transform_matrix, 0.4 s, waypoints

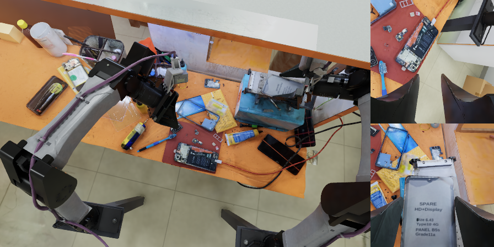R 474 -238 230, 26 86 -44, 96 -21 16, 71. L 328 61 190, -11 -79 -60, -65 -40 65, 29. Camera 154 1 774, 28 4 -96, 15 -99 0
right matrix: -0.047 0.965 0.260 0.474 0.466 -0.209 0.860 -0.238 0.883 0.161 -0.440 0.230; gripper: 0.071
left matrix: 0.751 -0.651 -0.112 0.328 -0.465 -0.400 -0.790 0.061 0.470 0.645 -0.603 0.190; gripper: 0.029

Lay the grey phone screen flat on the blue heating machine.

right matrix: 0.005 0.972 0.235 0.494 0.442 -0.213 0.871 -0.239 0.897 0.100 -0.431 0.208; gripper: 0.059
left matrix: 0.750 -0.652 -0.113 0.328 -0.465 -0.397 -0.791 0.061 0.471 0.646 -0.601 0.190
